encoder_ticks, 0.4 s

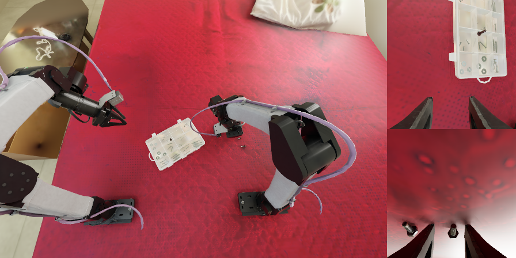R joints 24 119 72 -57 27 -64, 308 -258 15, -1 -51 -86, 100 1 -2, 28. L joints 5 110 90 -81 36 64, 331 237 153, -10 -60 -79, -81 -42 42, 33. Camera 108 -32 633, 34 -2 -94, -5 -100 0
2319,3399,2866,1395,2357,1325,28,2101,3296,3074,1130,2463,2777,33

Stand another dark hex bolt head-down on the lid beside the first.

2321,3400,2866,1405,2358,1322,28,2101,3296,3074,1130,2463,2777,32
